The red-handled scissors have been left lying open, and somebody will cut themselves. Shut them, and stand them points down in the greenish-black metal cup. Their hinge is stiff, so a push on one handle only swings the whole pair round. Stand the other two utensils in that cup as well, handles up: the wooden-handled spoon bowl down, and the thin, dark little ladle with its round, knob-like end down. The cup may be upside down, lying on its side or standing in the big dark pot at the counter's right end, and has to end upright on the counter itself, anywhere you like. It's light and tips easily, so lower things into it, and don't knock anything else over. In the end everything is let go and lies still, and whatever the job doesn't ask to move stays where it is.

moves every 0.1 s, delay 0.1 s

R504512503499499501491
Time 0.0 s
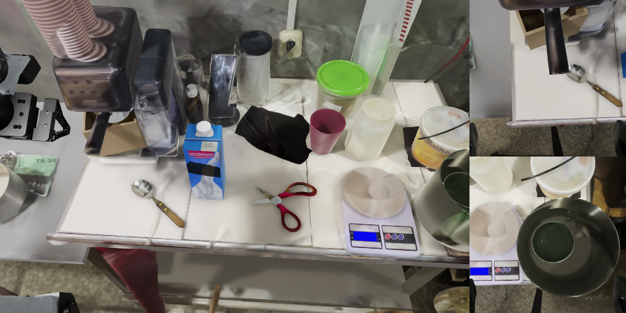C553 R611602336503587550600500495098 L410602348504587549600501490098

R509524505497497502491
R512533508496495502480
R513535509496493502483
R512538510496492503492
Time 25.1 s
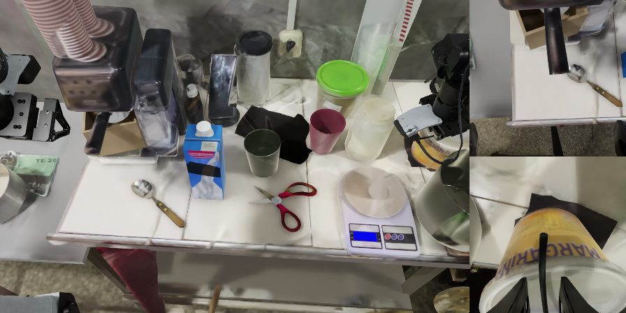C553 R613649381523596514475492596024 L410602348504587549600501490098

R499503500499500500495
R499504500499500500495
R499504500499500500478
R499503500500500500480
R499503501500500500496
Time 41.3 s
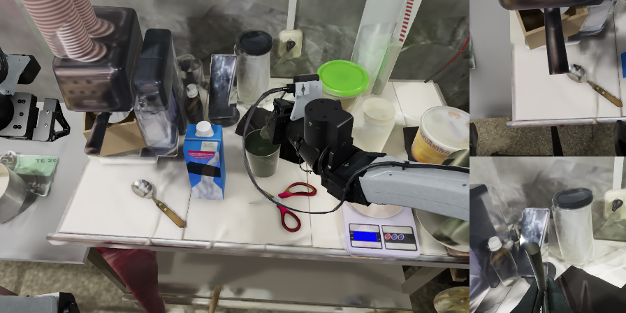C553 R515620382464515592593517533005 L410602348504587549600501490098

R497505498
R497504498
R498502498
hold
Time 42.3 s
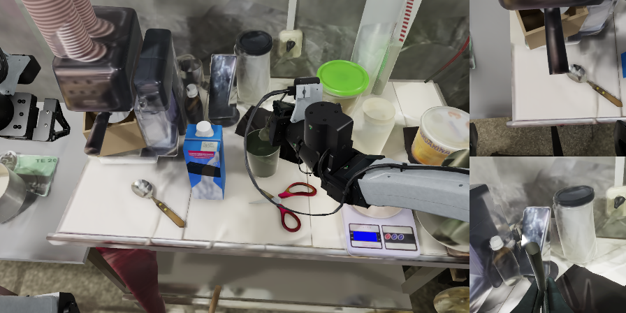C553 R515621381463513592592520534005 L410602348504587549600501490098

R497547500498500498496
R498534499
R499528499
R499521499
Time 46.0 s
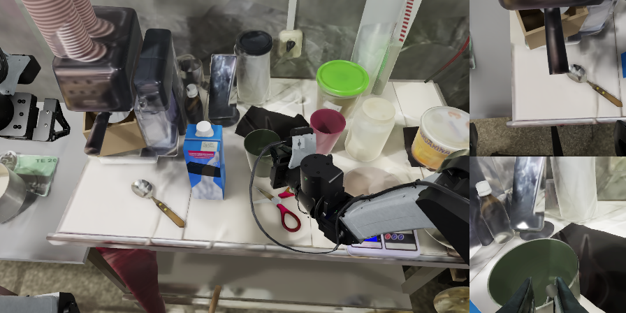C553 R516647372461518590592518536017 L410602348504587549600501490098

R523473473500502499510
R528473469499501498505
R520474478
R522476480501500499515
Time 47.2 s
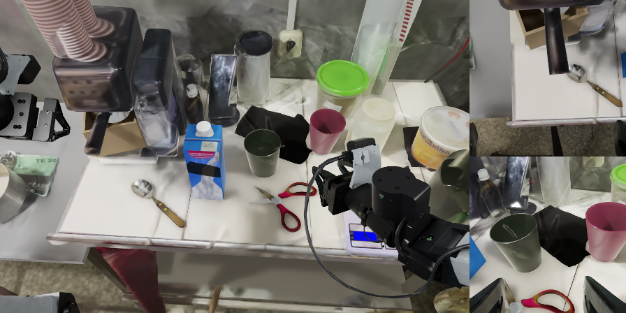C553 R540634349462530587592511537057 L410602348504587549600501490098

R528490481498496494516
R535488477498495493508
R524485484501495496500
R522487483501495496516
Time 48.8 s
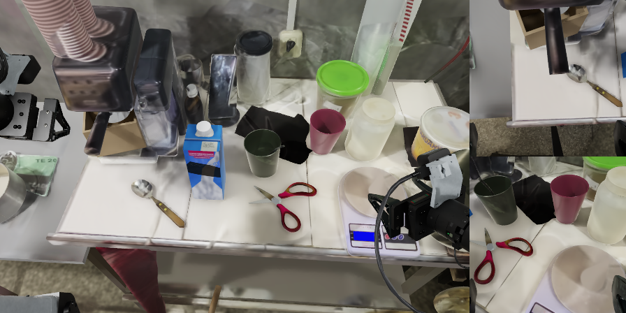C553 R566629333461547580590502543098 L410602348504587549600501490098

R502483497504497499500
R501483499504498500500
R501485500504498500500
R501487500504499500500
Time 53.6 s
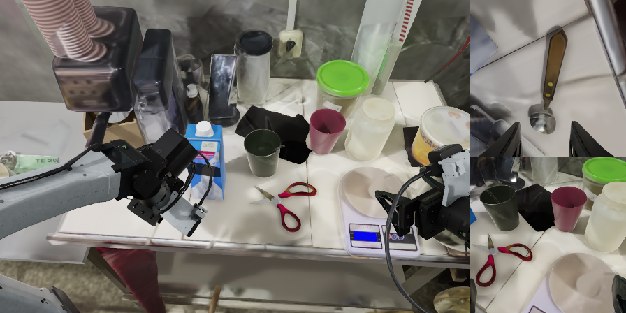C553 R567624332459543581589500545098 L454657342492594534443524421036

L502511498499507506500
L503512497500507506500
L502513497499507506500
L500511497499506506500
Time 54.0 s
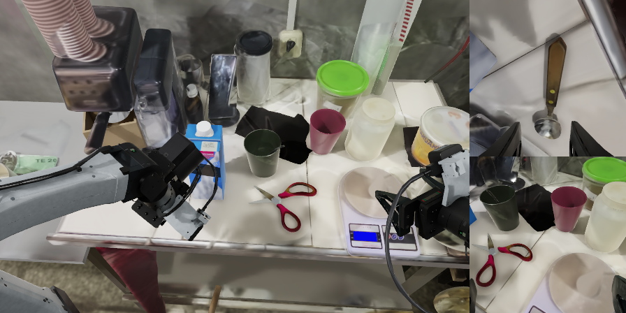C553 R567624332459543581589500545098 L456659342491593534438522425036

L498508498499504505500
L498506498500503504500
L498505498500502503500
L498506498500502503500
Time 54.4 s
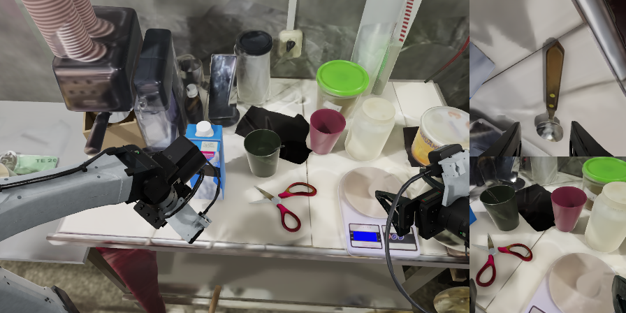C553 R567624332459543581589500545098 L456660341491593534435521426036

L497506498500502503500
L497505498499501503500
L498502499
hold
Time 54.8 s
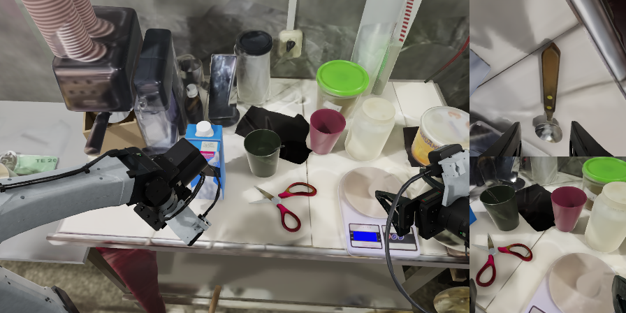C553 R567624332459543581589500545098 L456661341489593534434519427036

hold
hold
L498510505500500500495
L495520509499500501495
L494519508
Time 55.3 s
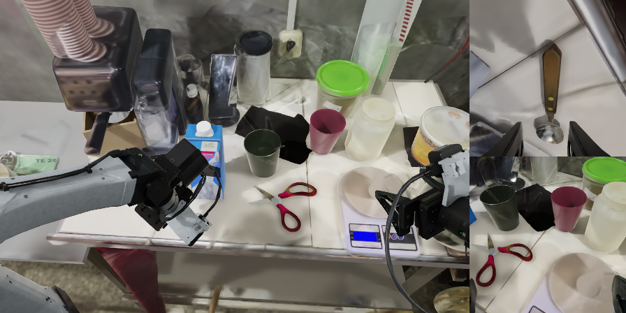C553 R567624332459543581589500545098 L456663342489593535433519428032

L491520507
L493517508
L493519508
L493514504
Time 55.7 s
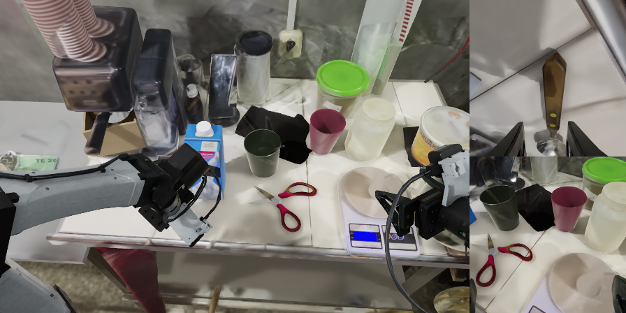C553 R567624332459543581589500545098 L455669344488593535432518428031

L495512503
L496511503
L496512502
L495509501
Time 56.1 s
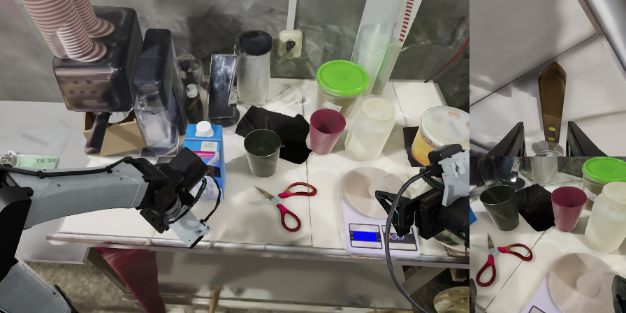C553 R567624332459543581589500545098 L455673345488593534432517429031

L496508501
L497508502
L497510502
L496509501
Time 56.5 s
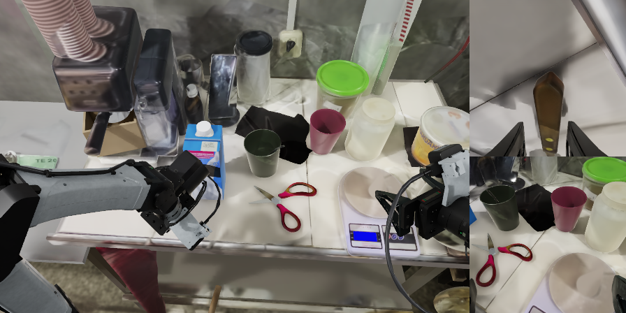C553 R567624332459543581589500545098 L455675345488593534432517429031

L496506501
L497504501
L497502502
L497502502
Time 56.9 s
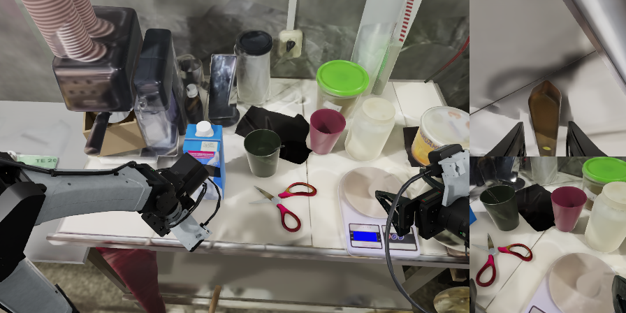C553 R567624332459543581589500545098 L455677345487593534432517429031

L497502502
L497502502
L498502501
hold
hold
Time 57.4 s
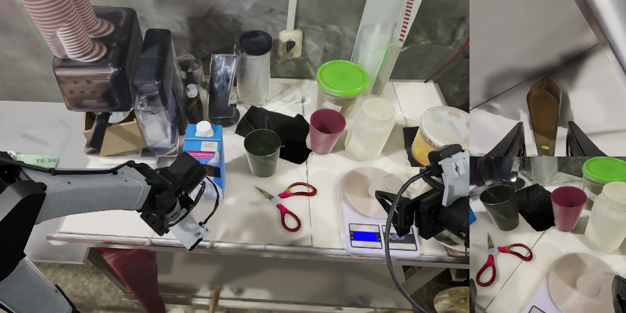C553 R567625332459543581589500545098 L454677345487593534433517428031

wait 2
L500501500499500500490
L500502500499500500490
L501501500499501500474
L501501500500501500478
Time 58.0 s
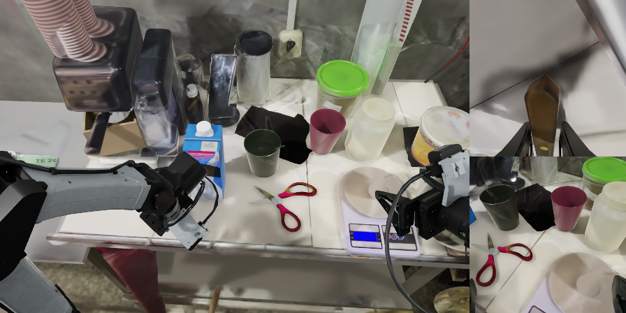C553 R567625332459543581589500545098 L453677345487593534433517428018

L501500500500501500485
L501500499500500500485
L501500499499500500485
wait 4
L500490496
L499479493
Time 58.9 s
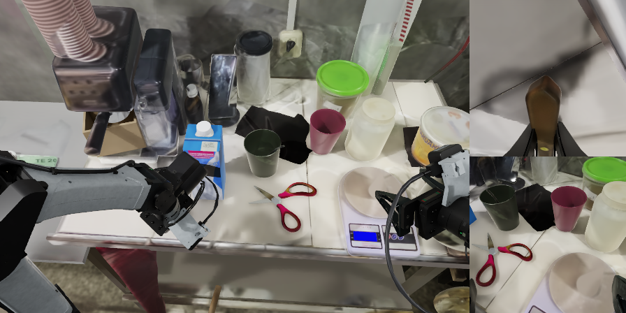C553 R567625332459543581589500545098 L453677345487593534433517428015

L507466492501495494490
L519454496505490488490
L532448502508485482490
L537450501508481479490
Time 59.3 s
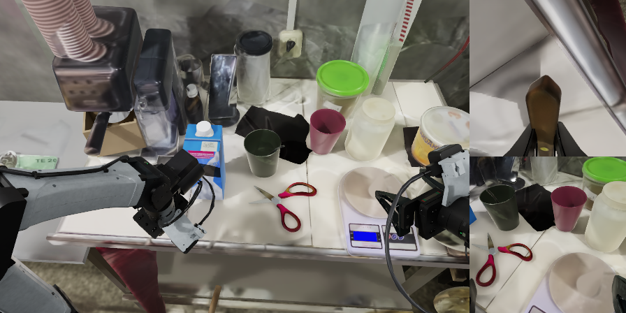C553 R567625332459543581589500545098 L452671340486595527436512424015

L537455499506478478490
L538457498506477478490
L540456500505476478490
L541454501505475478490
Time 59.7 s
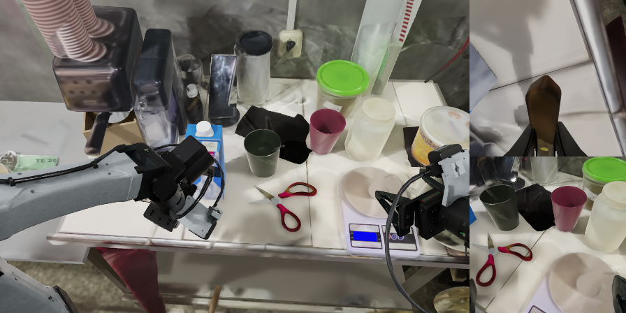C553 R567625332459543581589500545098 L462661339496596528454523414015

L543452503505475478490
L544453502504475478490
L544456502502475479490
L544459503501475480490
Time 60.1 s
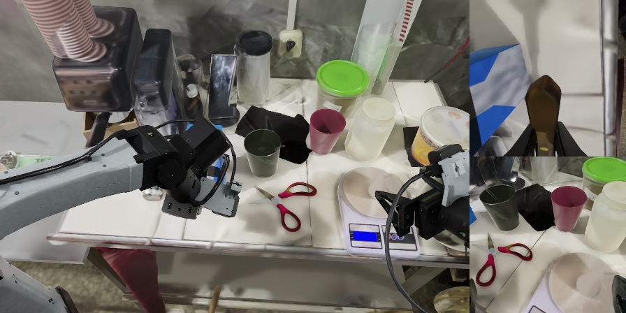C553 R567625332459543581589500545098 L475648339508595531479532408015

L544460504501475480490
L545458504501475480490
L545457505500475480490
L544457506500475480490
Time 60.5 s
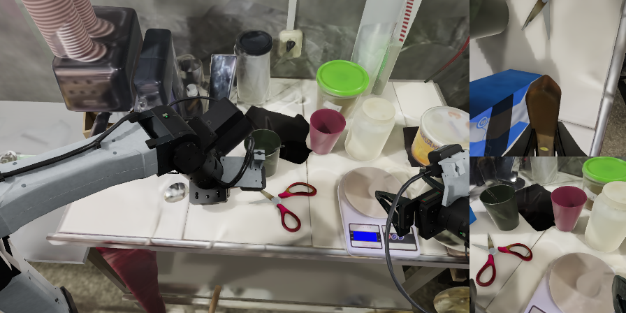C553 R567625332459543581589500545098 L488638341517593534506533406015

L542459509501475480490
L541459511501475480490
L538461516501475481490
L535462520501475480490
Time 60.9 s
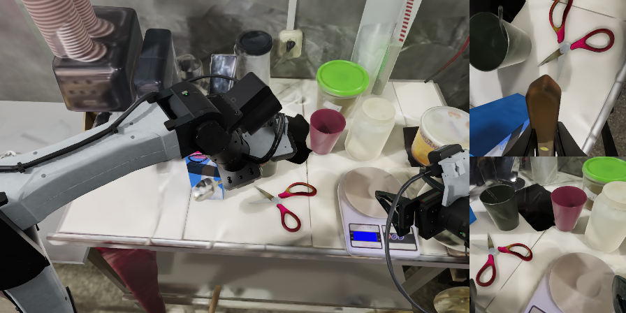C553 R567625332459543581589500545098 L502627344525589537532529410015

L529465526502476481490
L525467530503477481490
L515474525503482486490
L509478531503483487490
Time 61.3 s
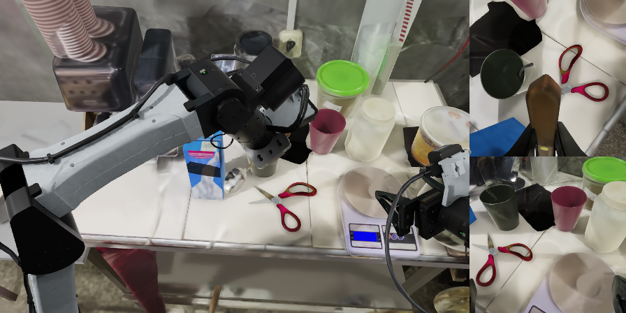C553 R567625332459543581589500545098 L513620351533584542554520418015

L506478541505482486490
L505478543505483486490
L503481544505484486490
L502482545505485486490
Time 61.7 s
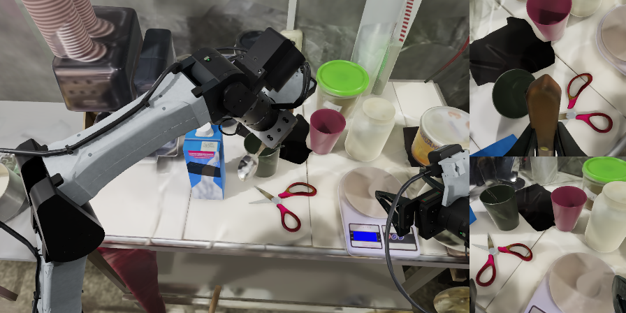C553 R567625332459543581589500545098 L516617362536580548567514427015

L500482547505485486490
L500484544505486487490
L500485538505488488490
L501486531504490490490
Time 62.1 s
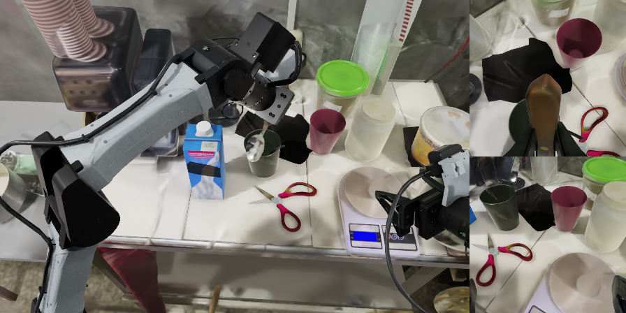C553 R567625332459543581589500545098 L516616376537574556577509437015

L500485526504492491490
L501484522504493491490
L500487517504494493490
L500490513503495494490
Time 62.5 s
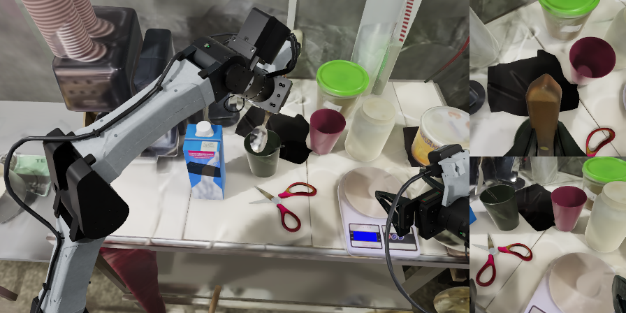C553 R567625332459543581589500545098 L516617383538571559582505442015

L500492511503496494490
L499495510503496495490
L497501509502496497490
L496502508501496498490
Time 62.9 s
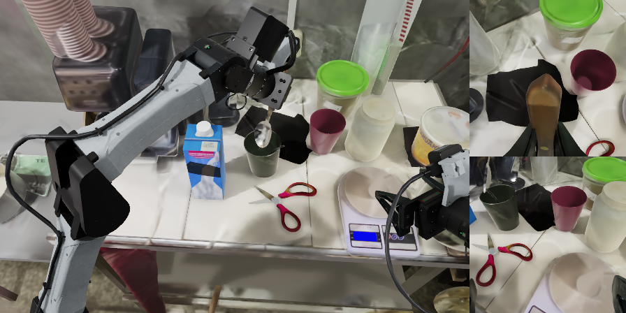C553 R567625332459543581589500545098 L517617386540568561583502444015

L496497507502496497490
L496495506502496497490
L496496504501496498490
L496492503502497498490
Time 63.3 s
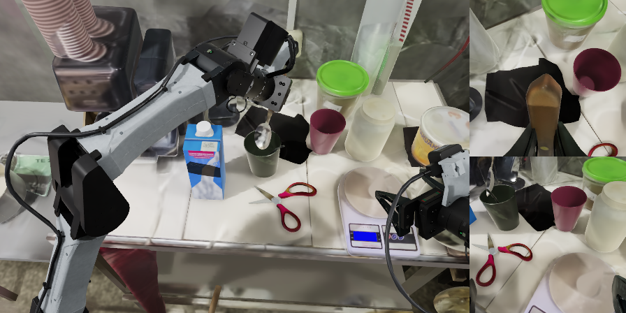C553 R567625332459543581589500545098 L517619387539568562583502445015

L496491504502497498490
L496491503502497498490
L496491503502497498490
L497492502502498498490
